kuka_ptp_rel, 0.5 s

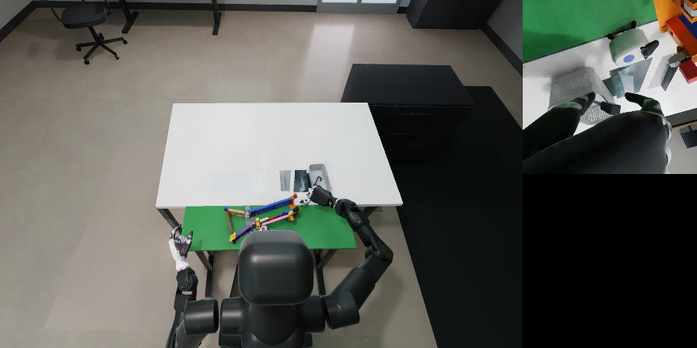R joints -47 -49 48 23 -84 -23 -25, 557 -266 78, 66 3 -75, 21 95 23, 36, tips 2 87 168, 2 140 186, -10 96 122, -27 101 119, -48 106 117. L joints 13 25 3 -25 -37 -5 28, 360 342 168, 77 -49 41, 55 83 -3, 54, tips -5 91 166, -4 160 173, 7 110 114, 24 113 115, 42 111 114. Camera -88 40 1249, 56 -3 -83, -4 -100 1

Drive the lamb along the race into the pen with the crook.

R: PTP_REL {A1 -13.54, A2 -1.07, A3 14.04, A4 7.61, A5 30.74, A6 -1.54, A7 16.85}
R: GRIP(33.4)
L: GRIP(56.6)
